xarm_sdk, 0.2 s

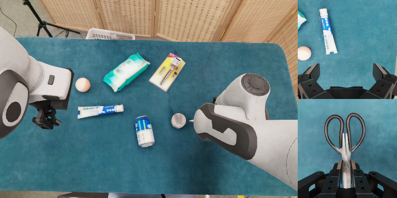R 407 -257 83, 0 0 -100, -99 -12 0, 12. L 334 254 299, 0 -1 -100, -100 -3 0, 85. Camera 173 -10 854, 36 2 -93, 9 -100 1
right.set_servo_cartesian([407.4, -256.8, 83.2, -179.7, -0.1, -83.3])
right.set_gripper_position(120)
left.set_servo_cartesian([333.7, 253.6, 299.4, -179.8, -0.6, -88.1])
left.set_gripper_position(849)

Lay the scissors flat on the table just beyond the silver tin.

right.set_servo_cartesian([422.2, -241.5, 81.0, -179.9, 0.1, -83.6])
right.set_gripper_position(2)
